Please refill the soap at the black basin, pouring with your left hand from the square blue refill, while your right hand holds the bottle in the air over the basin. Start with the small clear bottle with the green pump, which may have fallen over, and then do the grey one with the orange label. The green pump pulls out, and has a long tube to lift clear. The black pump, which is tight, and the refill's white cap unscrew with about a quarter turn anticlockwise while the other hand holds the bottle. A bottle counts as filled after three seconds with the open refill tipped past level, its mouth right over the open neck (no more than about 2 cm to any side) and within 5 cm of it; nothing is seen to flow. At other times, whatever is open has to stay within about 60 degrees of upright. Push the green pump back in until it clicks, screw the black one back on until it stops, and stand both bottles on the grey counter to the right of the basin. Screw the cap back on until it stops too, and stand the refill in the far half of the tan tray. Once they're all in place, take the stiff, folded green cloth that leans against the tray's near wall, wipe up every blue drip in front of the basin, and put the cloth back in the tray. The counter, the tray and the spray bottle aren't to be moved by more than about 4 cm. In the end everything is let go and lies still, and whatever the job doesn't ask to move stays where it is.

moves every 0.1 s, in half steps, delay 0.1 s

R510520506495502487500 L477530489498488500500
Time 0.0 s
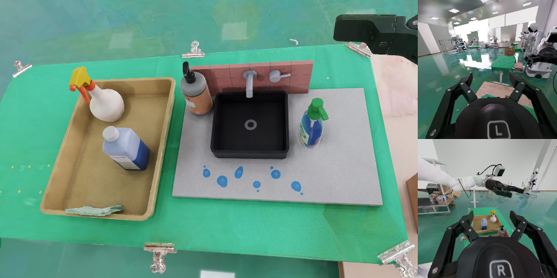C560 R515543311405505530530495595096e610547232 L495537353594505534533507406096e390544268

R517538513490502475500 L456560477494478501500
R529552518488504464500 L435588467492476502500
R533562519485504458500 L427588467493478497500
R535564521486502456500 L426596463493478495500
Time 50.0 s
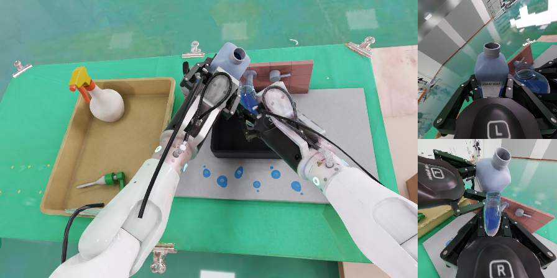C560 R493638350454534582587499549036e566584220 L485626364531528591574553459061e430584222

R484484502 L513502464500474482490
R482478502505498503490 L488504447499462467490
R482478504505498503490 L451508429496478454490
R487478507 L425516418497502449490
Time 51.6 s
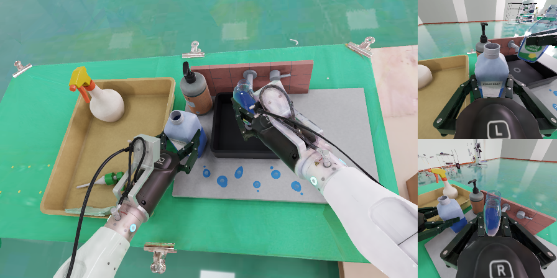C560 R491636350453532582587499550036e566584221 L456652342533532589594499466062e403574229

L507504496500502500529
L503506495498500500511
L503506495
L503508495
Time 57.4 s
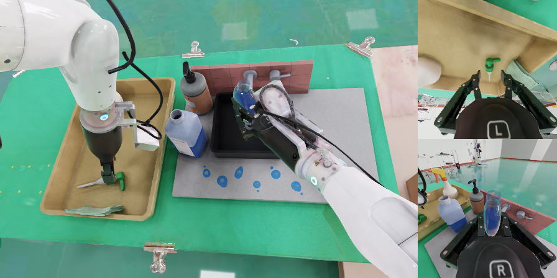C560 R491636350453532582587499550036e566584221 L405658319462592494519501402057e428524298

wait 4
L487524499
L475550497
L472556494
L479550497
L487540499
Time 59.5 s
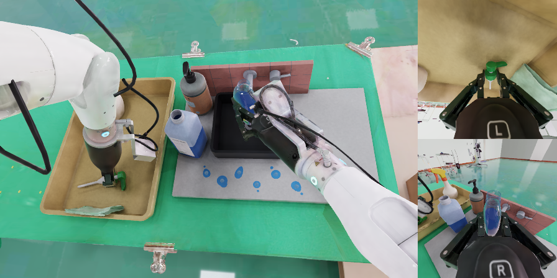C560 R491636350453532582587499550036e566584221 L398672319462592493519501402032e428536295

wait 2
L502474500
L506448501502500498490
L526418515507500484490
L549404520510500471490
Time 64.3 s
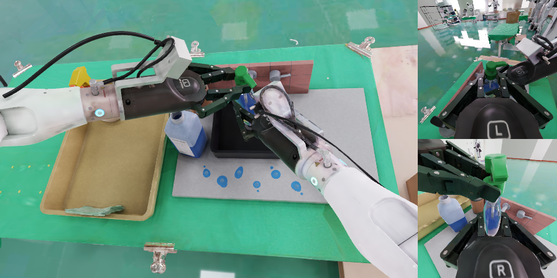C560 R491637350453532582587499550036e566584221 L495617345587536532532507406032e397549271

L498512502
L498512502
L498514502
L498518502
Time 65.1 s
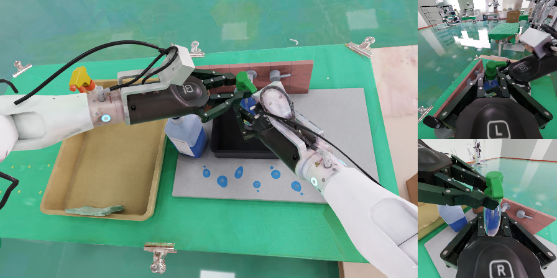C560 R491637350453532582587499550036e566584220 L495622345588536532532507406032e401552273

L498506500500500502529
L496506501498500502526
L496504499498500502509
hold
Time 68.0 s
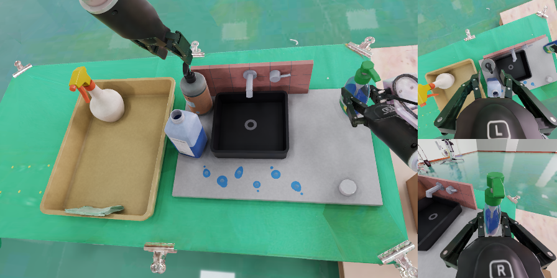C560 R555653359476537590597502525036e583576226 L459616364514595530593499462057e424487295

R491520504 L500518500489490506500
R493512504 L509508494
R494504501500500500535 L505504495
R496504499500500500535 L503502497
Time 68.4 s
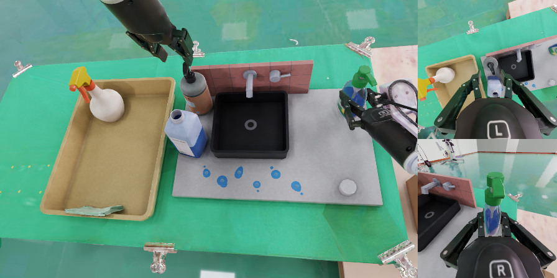C560 R554656360476537590597501525037e579577230 L459618365508597525595501468057e433492298

R499504496500502500530 L505502495
R503506497500502500512 L505504495
R499504496e505498503 L503502497
R501506496
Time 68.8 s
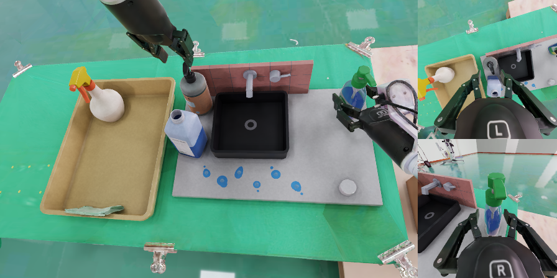C560 R554657359476536590597501525069e578578230 L459619365508597524595500468057e433492298

hold
R504500501
hold
hold
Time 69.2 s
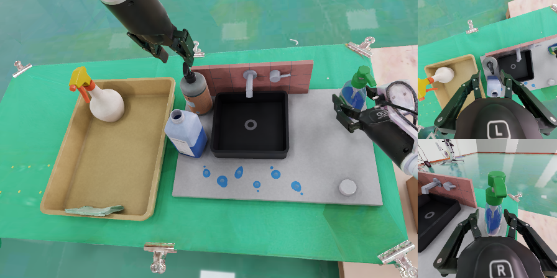C560 R554657359476536590597502525069e579577231 L459619365508597524595500468057e433492298

hold
hold
hold
R507488478 L503524505500494500500
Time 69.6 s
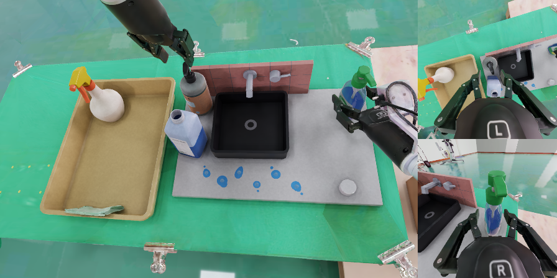C560 R554657359476536590597502525069e579577229 L459619365508597524595500468057e433493299

R513476458 L505550511498486500500
R522472425 L505568511498482502500
R524464407496500499500 L503572512498480502500
R500466398498494498507 L505560511498488500500
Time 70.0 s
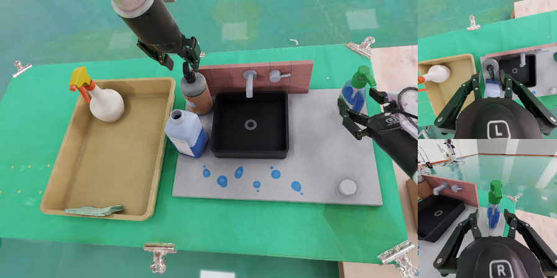C560 R554650350476535590597501526069e586575218 L460628367505597524598501478057e438500300

R479470398500490498507 L501546506498494500500
R451472398498488500511 L501532506
R439468401500486500508 L501526504e500534500
R417466422502478502511 L500514502500498500460e494522499
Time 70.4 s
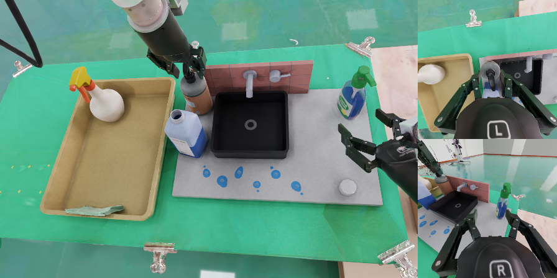C560 R548641331469535588594501533079e592570200 L461637369504597524598501482057e442511301

R404466443505472503508 L494506499500498500460
R392462485506468501511 L492500500500500500460
R385464515506468501507e513502561 L494500499500500500473
R386462540508468498506e508506584 L496500501500500500475
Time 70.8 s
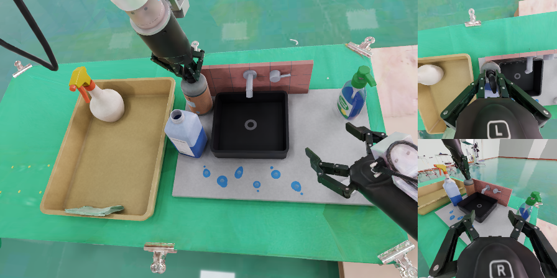C560 R527635322451532581586501551092e596566201 L461638369504597524598500482026e442513301

R387468545505468495500 L496500501500500502475
R396470548503472495500 L496500501500500502475
R403468544505474497500
R421478534504478499500
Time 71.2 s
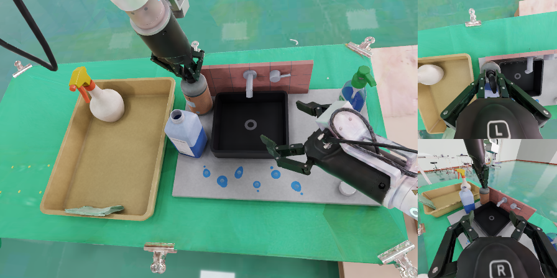C560 R505629330436531570574498568095e598566220 L461638369504597524598500483026e442513301

R437480528504482499500
R462486514504490499500
R482492504
R496502499
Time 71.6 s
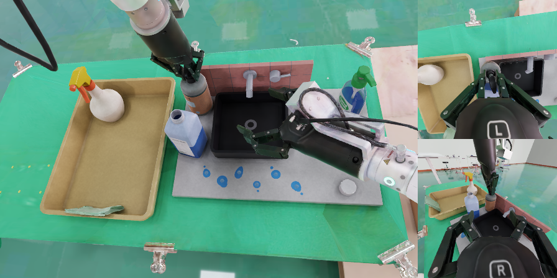C560 R495626335430530564567496575095e597564232 L461638369504597524598501482026e442513301

R498502498
R495500497
R495498497
R496500499
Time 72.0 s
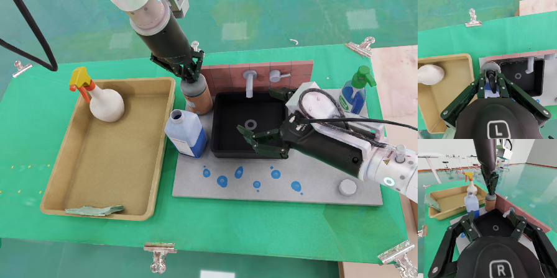C560 R495626335429530564566496575095e597564232 L461638369503597524598501482026e442513301

hold
hold
hold
hold
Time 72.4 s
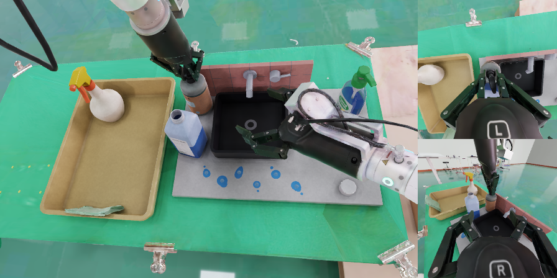C560 R495626335429530564566496575095e596564232 L461638369503597524598501482026e441512301

L499478496
L498458492
L499426494
L501408494502504498490
L515424484503528495490e444438488
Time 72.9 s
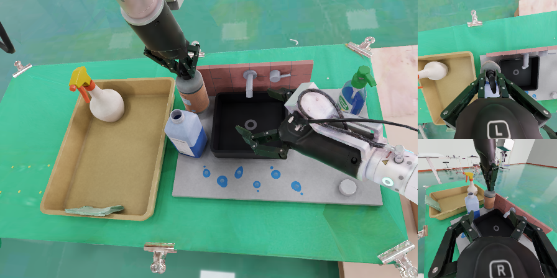C560 R495626335429530564566496575095e596564232 L460629366503597523598501481026e438503301

L531446473503548493490e431460485
L533472472503546493490
L529482483503538493490
L535490480503544493490
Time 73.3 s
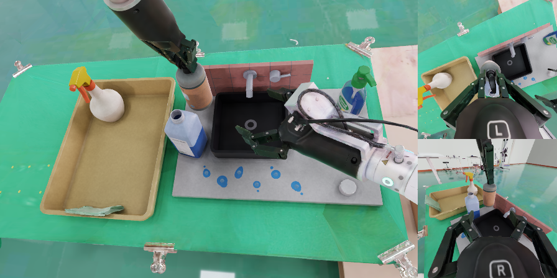C560 R495626335429530564566496575095e596564232 L464620361512597522588500452026e428496298

L541494472502552491490
L549494463502564491490
L554492459502570489490
L557490461502568489490
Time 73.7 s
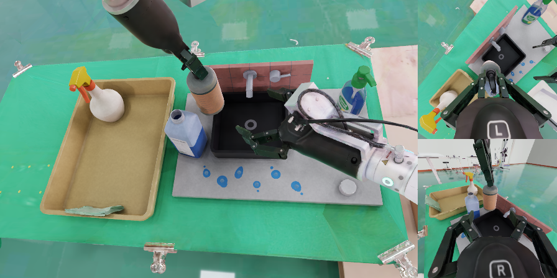C560 R495626335429530564566496575095e596564232 L472619355525596516558499418026e423499298

L553492462500564490490
L546494469500552492490e535540511
L541494474498538492490
L524496487499518496490
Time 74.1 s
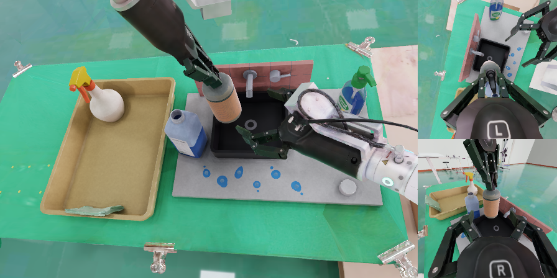C560 R495626335429530564566496575095e596564232 L480618349533594504517498401026e427507300

L515496495
L512494499
L507494505
L507494505
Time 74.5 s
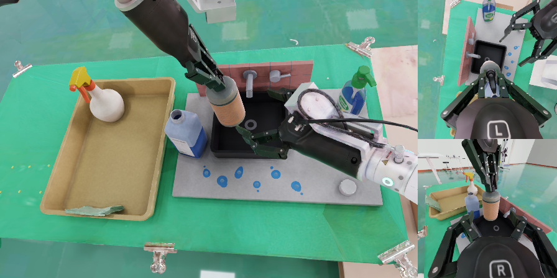C560 R495626335429530564566496575095e596564232 L481618347534594502512497401026e430508300

L507494505
L507494503
L504496501
hold
hold
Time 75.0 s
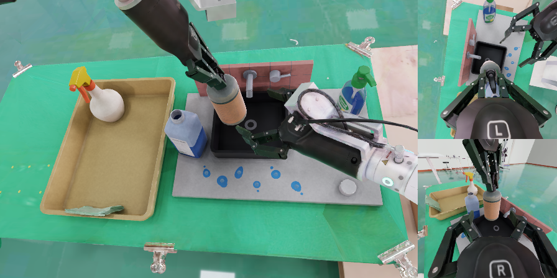C560 R495626335429530564566496575095e596565232 L482618347535594502513498401026e430508300

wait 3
R483512518497504495500
R465524538494508491500
R448524550496510491500
R443528558495512489500
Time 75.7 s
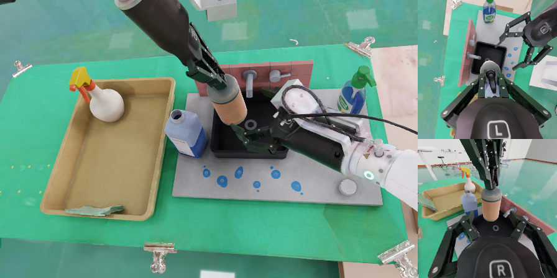C560 R491630340434535566569495572095e592567235 L482618347535594502513497401026e430508300

R445524549494508493500
R452518541497506497500
R470514531
R474510520
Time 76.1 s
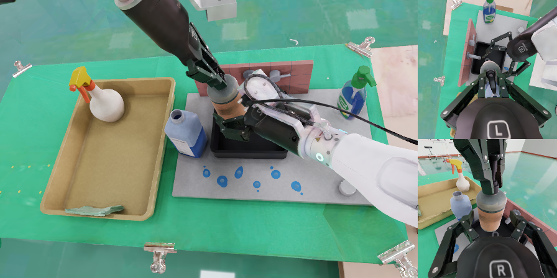C560 R483636349440541569573493568095e581572241 L482618347535594502513497401026e430508300

R488502511500500500460
R493496504500498500460
R498498500500498500460
R502500500500500500460
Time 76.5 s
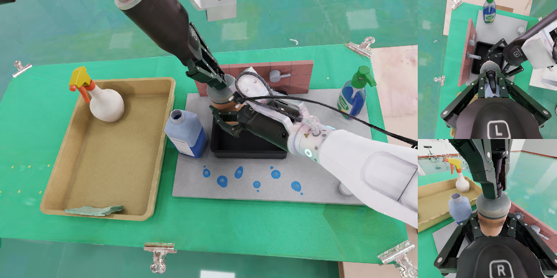C560 R480637351440541568573493568067e578573244 L482618347535594502513497401026e430508300

R502500500500500500460
R502500500500500500460
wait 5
L500500500498484500490
L500500502498466500490
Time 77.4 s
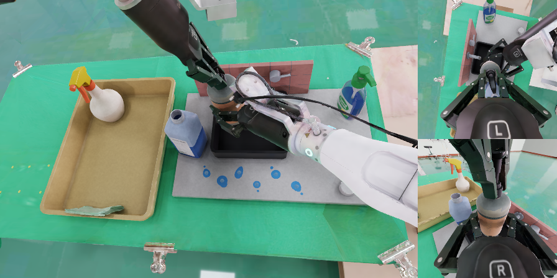C560 R480637351440541568573493568066e578573244 L482618347535594503516497401026e429507300

L498498502498462500490
L498498502498464500490
L498500502498462500490
L498500502498462500490
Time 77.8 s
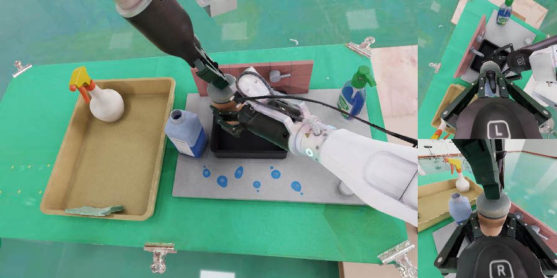C560 R480636351440541568573493568066e578573244 L482617347532594510543495410026e422502298

L498500500496462501490
L500500500496462501490
L500500500498464500490e499482496
L500500500498464500490e503484497
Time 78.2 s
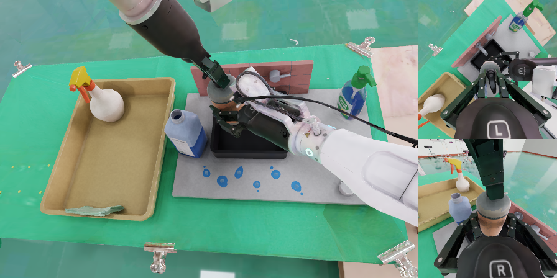C560 R480636351440541568573493568066e578573244 L482617348528595516568492427026e421497297

L500500500498464500490
L500500500496464501490
L502502500496464501490
L502502500496464501490
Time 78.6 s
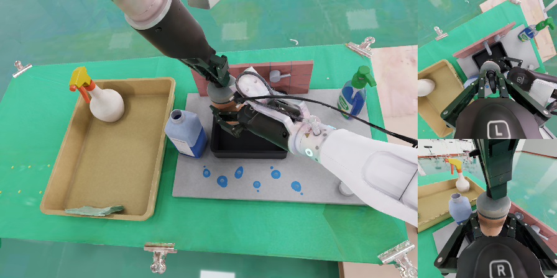C560 R480636351440541568573493568066e578573244 L482617348523595521586490450026e423492297

L502500500498464502490
L502498500498464502490
L502498500496466501490e529492502
L502498500496464501490e526500505
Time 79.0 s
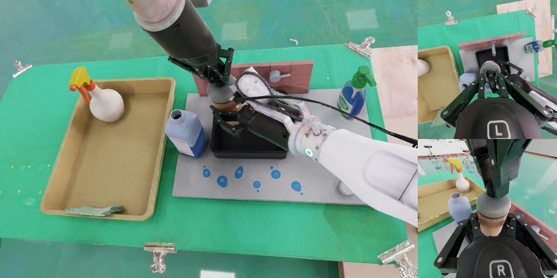C560 R481637351440541568573493568066e578573244 L482617348516596524597490477026e431487297

R496494499 L500500498496462501490
R494492499 L497500497497464503490
R494494499 L498498498497462503490
R496496499 L500496498496462501490e531502503
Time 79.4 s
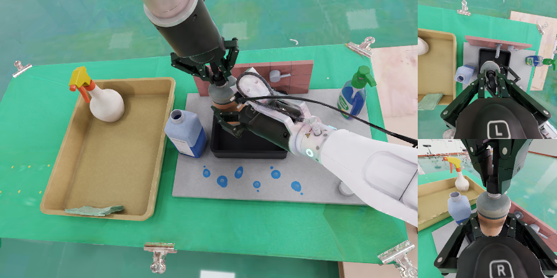C560 R481637351440541568573493568066e578573244 L482616348509596525599490506026e437485297

R498496500 L500490498498480500490e509506502
R498496500 L498486498
L492480500
L492474500
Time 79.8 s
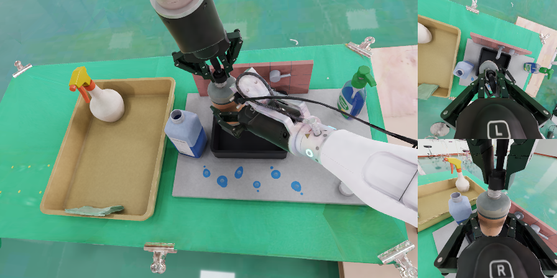C560 R480637351440541568573493568066e578573244 L482613347505597525598490518026e440485297

L494486499
L494498499
L494504499
L494504499
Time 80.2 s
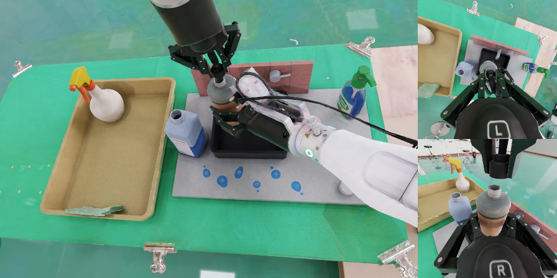C560 R480637351440541568573493568066e578573244 L482610348505597525598490518026e439483296

L496504499
L496504499
L496504499
L496504499
hold
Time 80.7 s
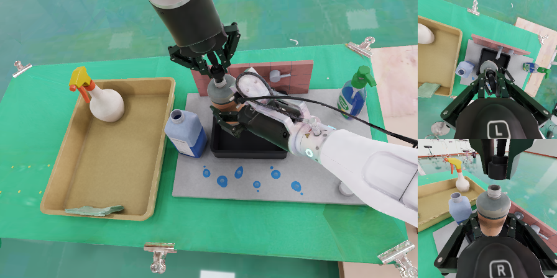C560 R480637351440541568573493568066e578573244 L482610347505597525598490519026e439483296

hold
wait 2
L495488497
L491478496500502500490
L474492485498510502490
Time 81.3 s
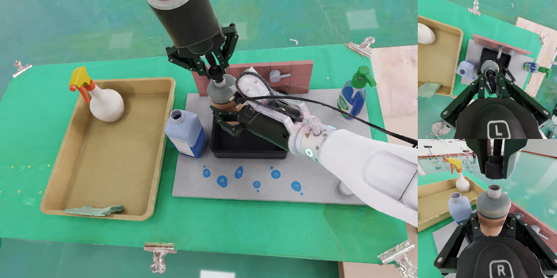C560 R480637351440541568573493568066e578573244 L481609347505597525598490518026e437483296

L461516470498518502490
R514500497501504504490 L437540457490526502490e422530499
R525498492500508508490 L425548449484532503490e414550501
R535504484498510511490 L413558439482530500490
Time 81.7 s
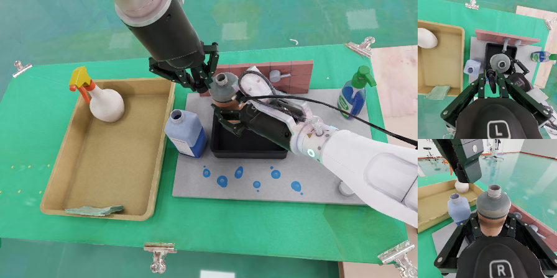C560 R482636351440539570574494567066e578574241 L471614340507598519600493502026e426485295

R537502482500512510490 L412560437483534496490
R533502484500510508490 L408564436486536493490
R525504484498508509490 L409562440492536490490
R512500491499504506490 L408566453501536487490
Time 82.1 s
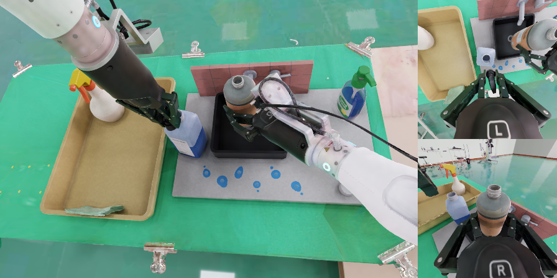C560 R489636349443536574579499561066e579577233 L453626328513599507596489474026e407497290

R503502493 L406568463508534488490
L401570477515534495490
R500504498 L399570489522534497490
R500502498 L401572495524536505490
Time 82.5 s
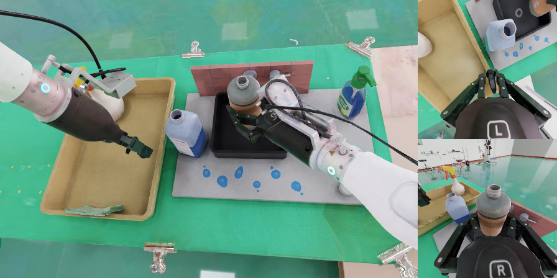C560 R490636348443535575580500560066e579577231 L433641321521597509584487446026e388509278

L395574499523532511490
L414574501516530507490
L426576498505526503490
L463572500500512500490
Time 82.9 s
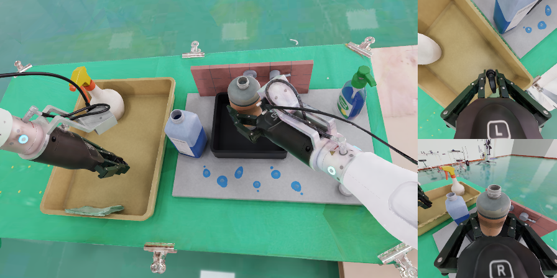C560 R490636348443535575580500560066e579577231 L413657321519597517566500425026e381519269

L496570499
L508556500
L507542503
L507528503
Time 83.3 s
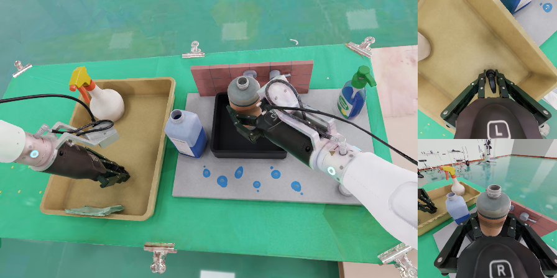C560 R490636348443535575580500560066e579577231 L409669320519597516564500423026e384529270

L509520502
L507508505500500500530
L507502505500500500530
L505498505502502500526
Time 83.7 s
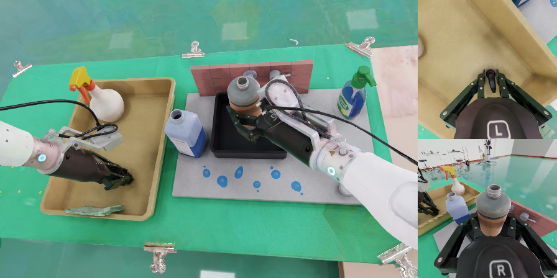C560 R490636348443535575580500560066e579577231 L409673320519597516565500424037e385532270

L505498503502500498509
hold
hold
hold
